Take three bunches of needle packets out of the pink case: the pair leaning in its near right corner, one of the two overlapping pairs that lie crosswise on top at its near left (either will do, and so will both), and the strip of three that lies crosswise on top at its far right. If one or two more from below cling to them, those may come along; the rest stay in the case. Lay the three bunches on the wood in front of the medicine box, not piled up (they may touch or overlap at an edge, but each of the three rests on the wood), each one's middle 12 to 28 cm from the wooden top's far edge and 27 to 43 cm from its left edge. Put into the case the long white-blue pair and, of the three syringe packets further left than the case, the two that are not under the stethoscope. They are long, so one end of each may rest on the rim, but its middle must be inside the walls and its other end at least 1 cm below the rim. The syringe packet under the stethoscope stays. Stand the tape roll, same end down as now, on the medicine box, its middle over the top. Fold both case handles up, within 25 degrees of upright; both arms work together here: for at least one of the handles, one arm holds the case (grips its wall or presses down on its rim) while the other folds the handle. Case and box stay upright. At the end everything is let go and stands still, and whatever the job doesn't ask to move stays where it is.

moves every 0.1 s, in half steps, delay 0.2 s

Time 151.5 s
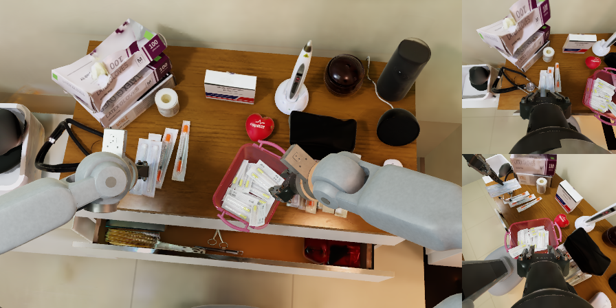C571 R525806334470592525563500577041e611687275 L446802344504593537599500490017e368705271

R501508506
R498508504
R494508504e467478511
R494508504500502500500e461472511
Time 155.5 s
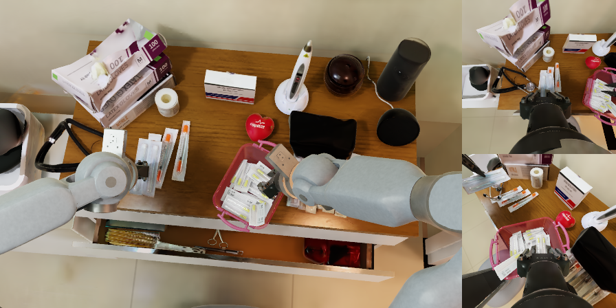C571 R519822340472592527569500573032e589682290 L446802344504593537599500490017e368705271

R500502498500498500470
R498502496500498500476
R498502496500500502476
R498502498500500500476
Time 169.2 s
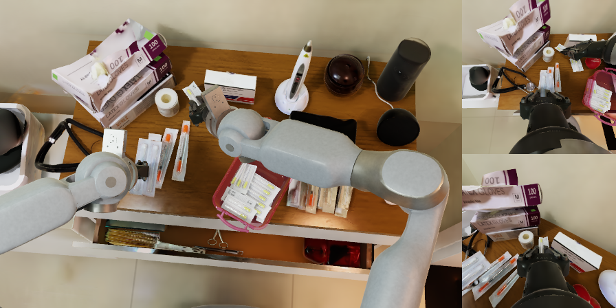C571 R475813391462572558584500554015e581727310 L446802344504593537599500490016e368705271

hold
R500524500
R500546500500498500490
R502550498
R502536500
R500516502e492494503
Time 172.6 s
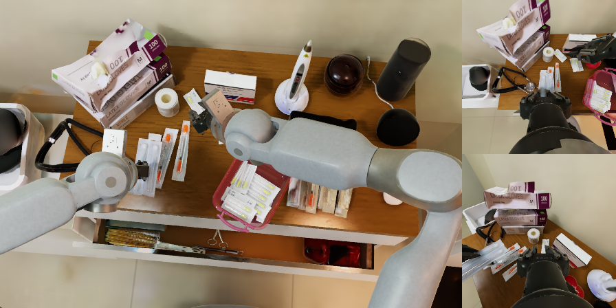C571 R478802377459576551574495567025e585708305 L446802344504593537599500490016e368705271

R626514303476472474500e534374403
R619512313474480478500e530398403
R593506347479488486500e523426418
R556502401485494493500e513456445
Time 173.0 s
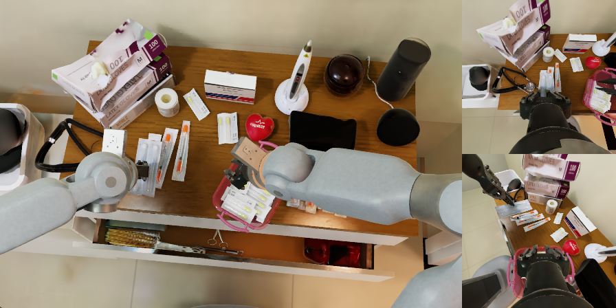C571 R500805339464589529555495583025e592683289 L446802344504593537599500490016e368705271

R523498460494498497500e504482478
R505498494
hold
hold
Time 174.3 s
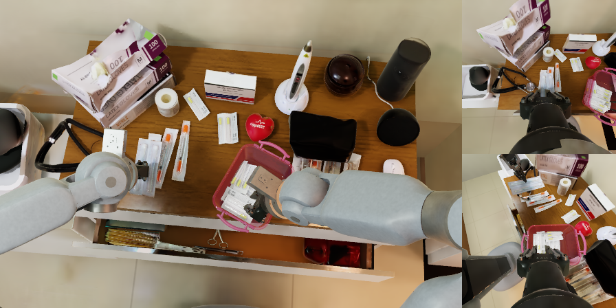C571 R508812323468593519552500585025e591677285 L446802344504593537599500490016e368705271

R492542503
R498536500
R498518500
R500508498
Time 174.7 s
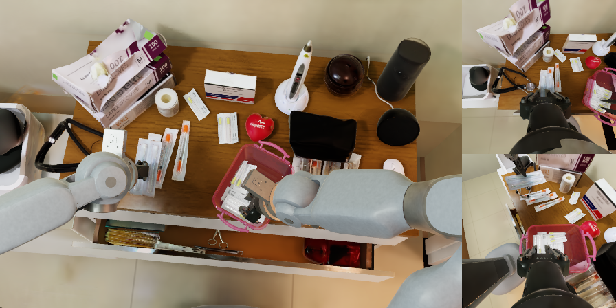C571 R505819325467592520552500586025e587680290 L446802344504593537599500490016e368705271

R500502500500500500474
R500502500500500500474
R500502500500500500485
R500502500500500500490
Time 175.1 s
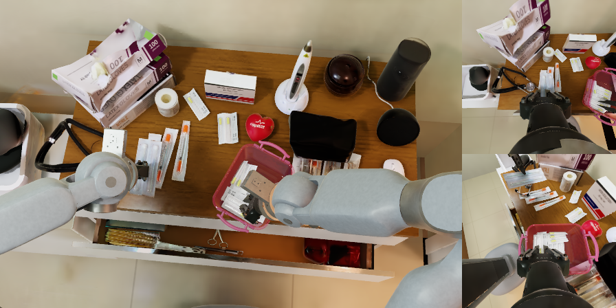C571 R505820325467592520552500585012e586681291 L446802344504593537599500490016e368705271

R500502500500500500490
R500502500500500500490
R502464504
R507428507
R503406516
R501406514
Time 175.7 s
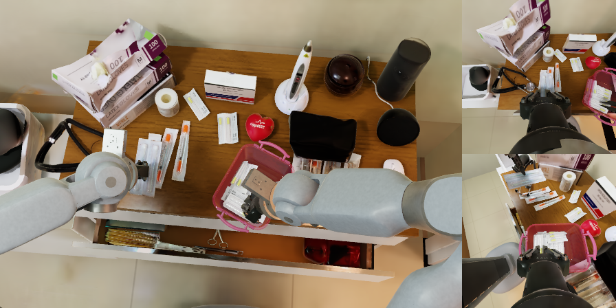C571 R506816325468593519552500585011e587679289 L446802344504593537599500490016e368705271

R499442508e497460460
R497478506e489478485
hold
hold
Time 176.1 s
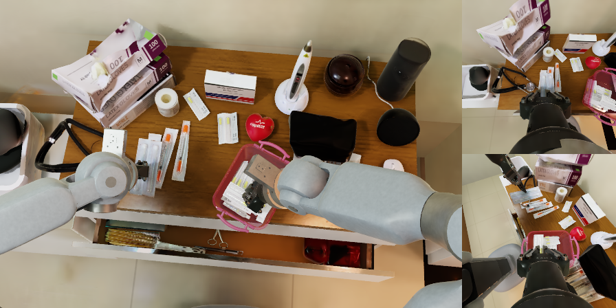C571 R507802327467592520552500585010e589671280 L446802344504593537599500490016e368705271

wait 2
R496498504e498500502
R486500523504504502490e495508512
R468500549510510505490e492520527
R451498566515514507490e489532541
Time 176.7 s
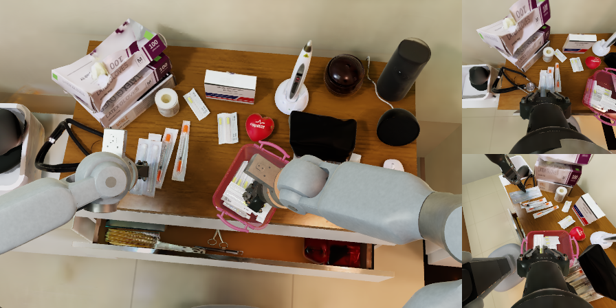C571 R506802328467592521553499585010e588671281 L446802344504593537599500490016e368705271

R443498581515518509490e484542550
R436498592515524511490e481552556
R436498596515530513490e479562560
R438498592513534513490e479570560
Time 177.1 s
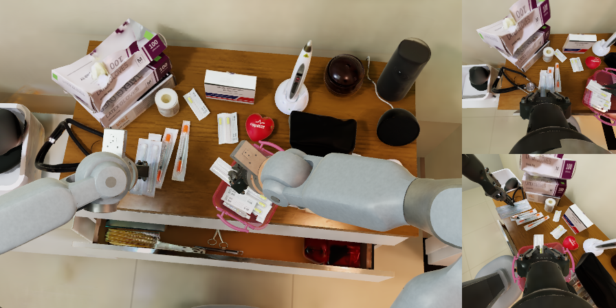C571 R497802343467588535563494577010e585677288 L446802344504593537599500490016e368705271

R447504587509540511490e477578560
R456510574505542512490e475584556
R469520559499544510490e476586550
R482528544495546508490e476588544
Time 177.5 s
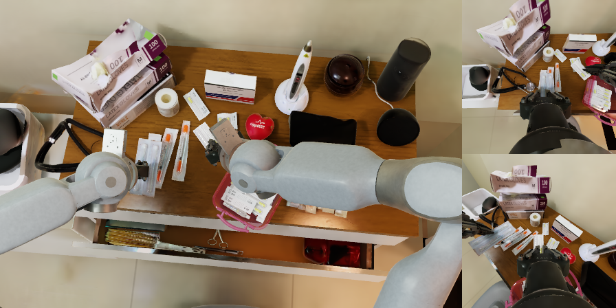C571 R487802363472581551583493556010e581691300 L446802344504593537599500490016e368705271

R490534527491544507490e477586538
R499540508486540503490e478580530
R504538498484536501490e480570522
R503534490484530501490e483558515
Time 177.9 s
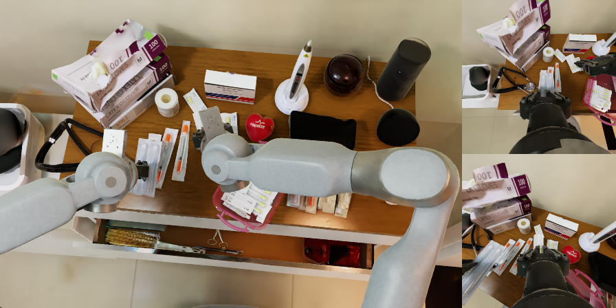C571 R486808371487583554597498526010e576708309 L446802344504593537599500490016e368705271

R503526490488522501490e489544511
R501516492492512501490e495528506
R500506496496504500490e498512502
hold
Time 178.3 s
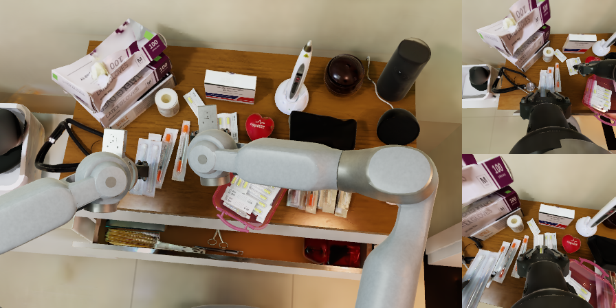C571 R487814369497588548600500507010e573718312 L446802344504593537599500490016e368705271

hold
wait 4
R496522500
R494546501500502502490
R498550498e500552504
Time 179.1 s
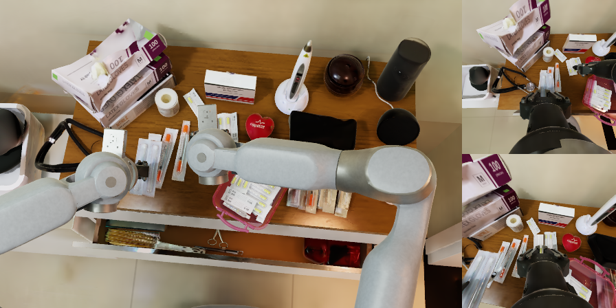C571 R487815369497588547600500506010e573721312 L446802344504593537599500490016e368705271

R504540498e504550502
R500520498
R502504502
R502498502502500500514
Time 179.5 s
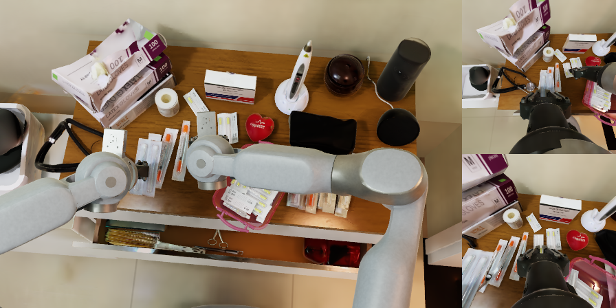C571 R486824368497588547600500505010e572728313 L446802344504593537599500490016e368705271

R502498502502500500510
R502500502500500500507
hold
hold
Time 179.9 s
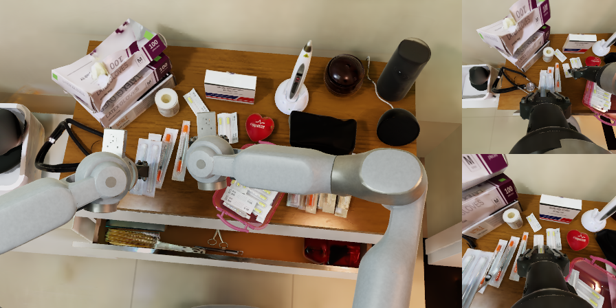C571 R486824368497588547600501505019e572728313 L446802344504593537599500490016e368705271

hold
R502472500
R500444500
R496426504
R496426502
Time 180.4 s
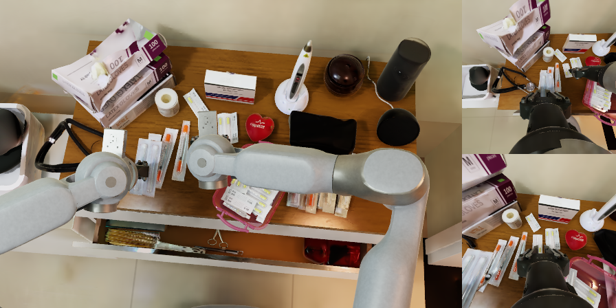C571 R487821368498589546600500505019e573727313 L446802344504593537599500490016e368705271

R498456500e508494497
R496484502e504508500
R498504496
hold
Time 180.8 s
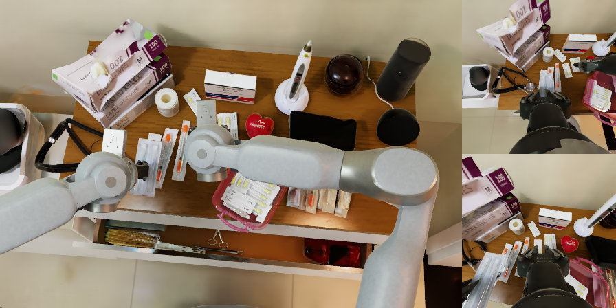C571 R487809369497588548600500505019e575722312 L446802344504593537599500490016e368705271

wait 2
R500498500502498500500e500496500
R500494504506494497500e500480498
R503488510512486497500e501460494
R507480513516480495500e505438490
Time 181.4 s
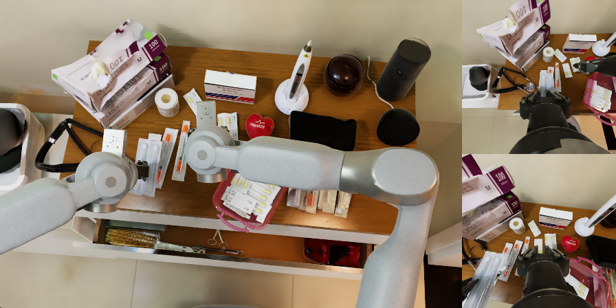C571 R486810369497588548600500506019e575721312 L446802344504593537599500490016e368705271

R517478511517476492500e507422483
R527478508519470490500e508408475
R542482500517468487500e509398465
R559484491515468485500e508390455
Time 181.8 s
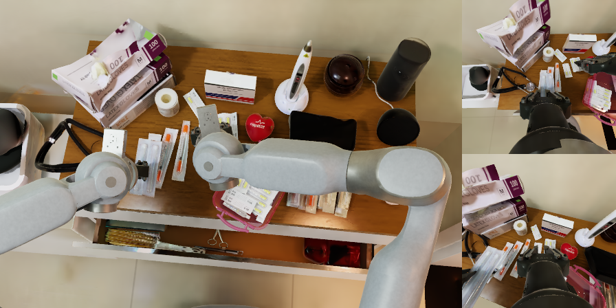C571 R487806371491582556597496522019e576709309 L446802344504593537599500490016e368705271

R579486479511468483500e511386441
R599490465504468482500e512386429
R614492452498472482500e511388419
R627492437493478485500e508394409
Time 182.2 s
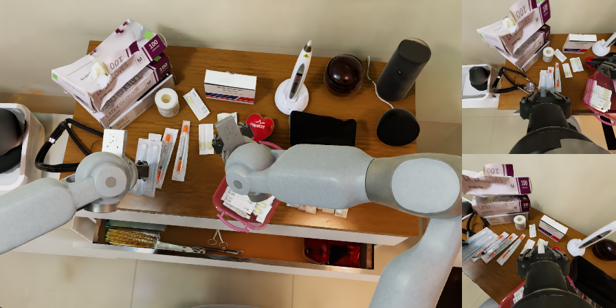C571 R498803368483578560588484545019e578687299 L446802344504593537599500490016e368705271

R630490421489482487500e508402401
R629488409485488491500e507414395
R620486397482492496500e507426393
R607484390482496500500e507438395
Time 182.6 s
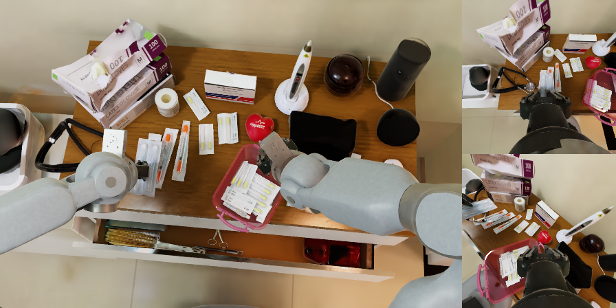C571 R522801354481584552577481560019e580667280 L446802344504593537599500490016e368705271

R587482390482500504500e505450399
R565484392482502506500e504460407
R546484404485502507500e503470417
R531486419487502507500e504480433
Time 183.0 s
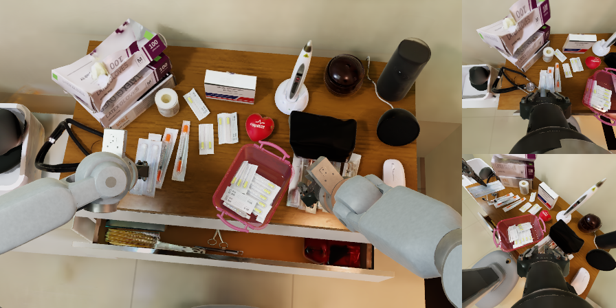C571 R541799331478590539575490565019e581655260 L446802344504593537599500490016e368705271

R519490442491502507500e504486449
R509494465496502504500e501492470
R505498486e501496486
R502498496
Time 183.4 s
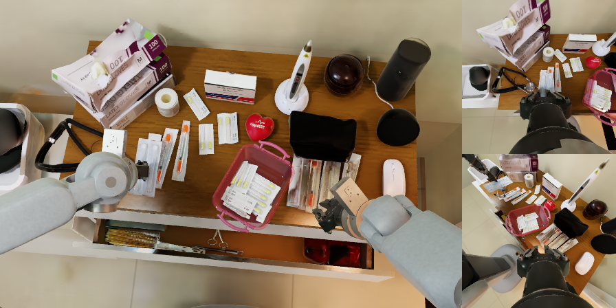C571 R546796317474591531576499565019e582651248 L446802344504593537599500490016e368705271

hold
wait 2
L521498506500504502490e514494521
L582496515504518504490e544490565
L668496516508534499490e582496613
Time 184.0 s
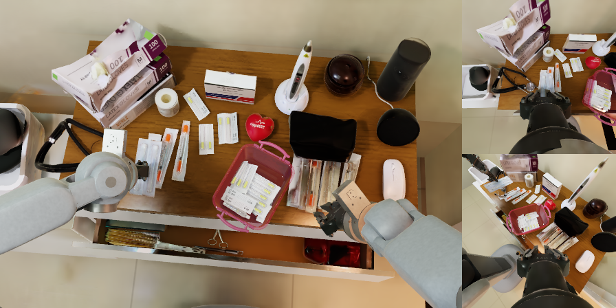C571 R547796316474591531576499565019e582651247 L446802344504593537599500489016e370705273

L742502489507544489490e612518639
L775504452502546480490e626544636
L752500424498540476490e618558610
L669496437496524482490e580548567
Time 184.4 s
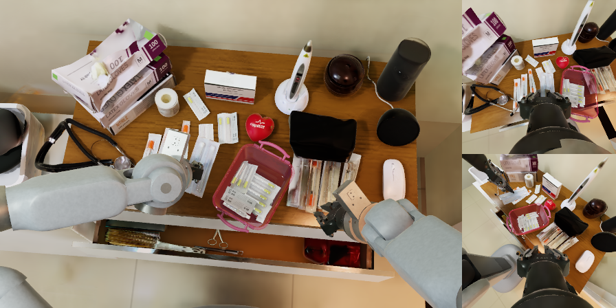C571 R547796316474591531576499565019e582651247 L485801343517590539594498465016e385706293

L568496472497510492490e534522525
L512498499
hold
hold
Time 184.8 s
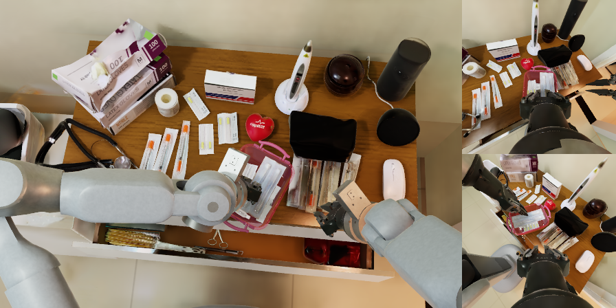C571 R547796316474591531576499565019e582651247 L513801333531589534586488451016e400714307

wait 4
L502530500
L502560500500498500490
L497556492
L499546492
L504548498
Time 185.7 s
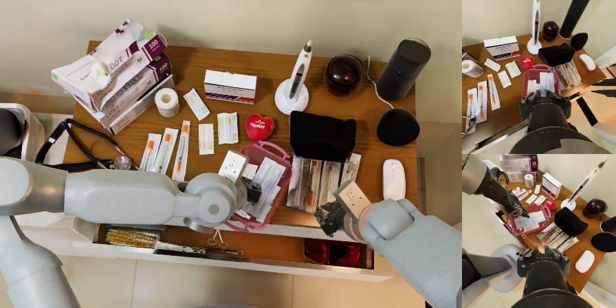C571 R547796316474591531576499565019e582651247 L513808334532588534587488451016e401717308

L499550494
L500538496
L500520500
L500510498
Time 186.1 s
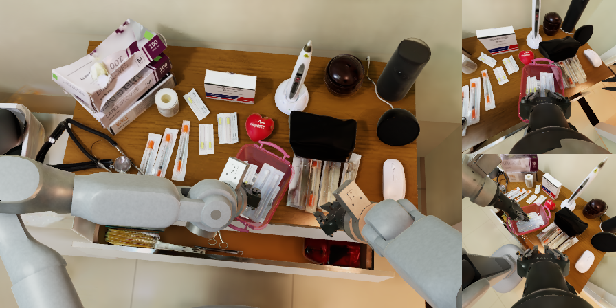C571 R547796316474591531576499565019e582651247 L514816333532588534587488452016e402721309

L500502498502500500514
L500502498500500500512
L499504494498500500510
hold
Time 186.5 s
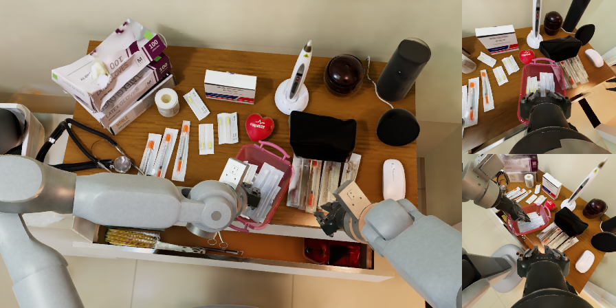C571 R547796316474591531576499565019e582651247 L514818334532588535587488452021e403722309

hold
hold
hold
L500460500
